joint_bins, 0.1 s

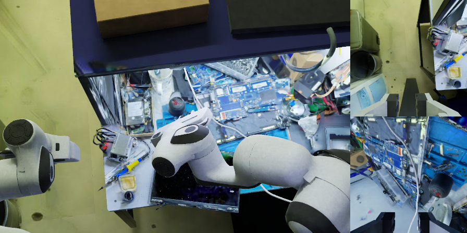R joints 26 18 22 -123 -80 125 -53, 479 -27 209, 72 -30 -62, -14 81 -57, 25. L joints 11 -38 -11 -158 -6 121 50, 335 394 303, 0 3 -100, 0 -100 -3, 19. Camera 10 44 1548, 33 -2 -94, -7 -100 0

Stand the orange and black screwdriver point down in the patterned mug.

120 123 128 120 152 133 97 81 128 128 128 128 128 128 128 66
